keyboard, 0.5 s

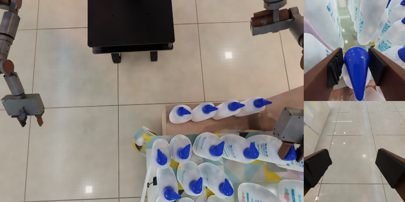R -559 955 79, 3 69 -72, -100 0 -4, 72. L 413 630 -43, -14 65 -75, -99 -1 17, 37. Base. Camera 861, 0 98 19, 100 0 0

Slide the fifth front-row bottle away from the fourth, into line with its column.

L> d1 f3 x11
